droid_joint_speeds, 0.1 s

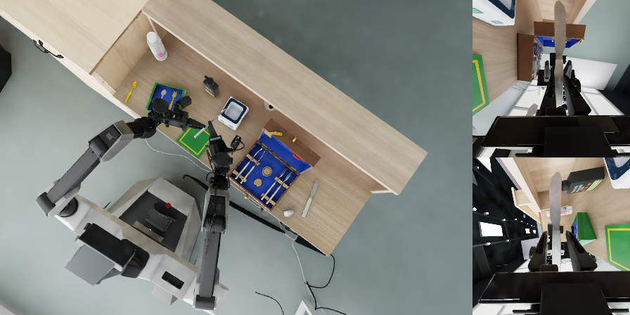R joints 26 151 -89 -61 22 90, 549 -10 166, 68 72 -9, -15 2 -99, 33. L joints -19 156 -104 -46 -54 -85, 529 11 171, 29 -95 -8, 14 -4 99, 15. Camera 355 -239 1499, 10 6 -99, 51 -86 0

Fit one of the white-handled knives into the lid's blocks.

[0.00, 0.00, -0.02, 0.01, 0.00, 0.00, 0.68, 0.00, 0.00, 0.00, 0.00, 0.00, 0.00, 1.00]
